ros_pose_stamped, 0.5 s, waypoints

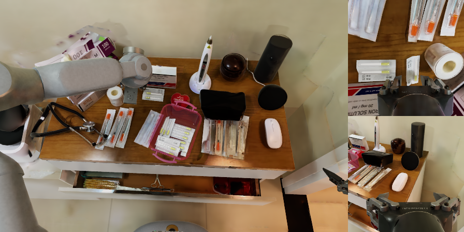R 294 -463 165, 73 31 -60, 37 -93 -3, 102. L 612 160 20, 37 15 -92, 0 99 16, 45. Camera 91 -9 852, 44 1 -90, 3 -100 0
right_pose: {position: {x: 0.2940, y: -0.4630, z: 0.1654}, orientation: {x: -0.880, y: -0.162, z: -0.435, w: 0.098}}
right_gripper: {position: 0.1018}
left_pose: {position: {x: 0.6121, y: 0.1600, z: 0.0204}, orientation: {x: 0.015, y: 0.979, z: 0.078, w: 0.186}}
left_gripper: {position: 0.0447}

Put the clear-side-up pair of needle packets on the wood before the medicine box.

left_pose: {position: {x: 0.6093, y: 0.1579, z: 0.0643}, orientation: {x: 0.016, y: 0.980, z: 0.077, w: 0.185}}
left_gripper: {position: 0.0449}
